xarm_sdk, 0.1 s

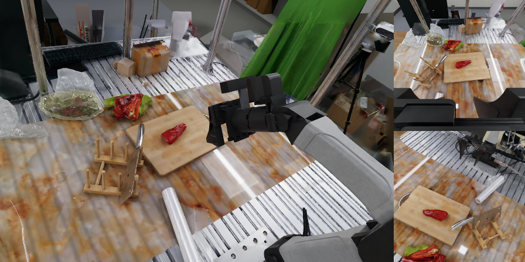R 331 -6 246, 72 0 -69, 0 -100 0, 74. Camera 33 419 726, 49 -54 -69, -55 -80 23
arm.set_servo_cartesian([331.5, -6.0, 246.2, 179.9, -46.1, 0.0])
arm.set_gripper_position(850)

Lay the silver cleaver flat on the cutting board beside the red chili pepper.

arm.set_servo_cartesian([336.2, 2.3, 238.8, 181.8, -46.2, -2.9])
arm.set_gripper_position(459)
